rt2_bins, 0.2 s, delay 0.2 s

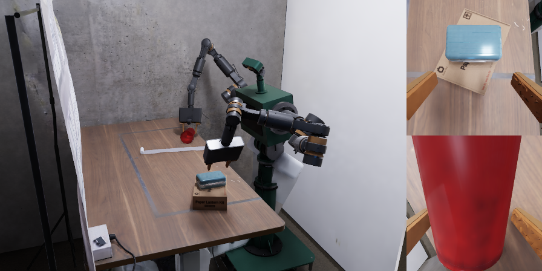R 298 -392 39, 17 32 -93, 89 -46 0, 71. L 450 447 187, -2 -50 -86, -100 2 1, 70. Camera 963 1675 803, -32 -88 -34, -94 34 0

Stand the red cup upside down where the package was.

0 129 128 129 128 128 128 5 128 128 128 128 128 128 5
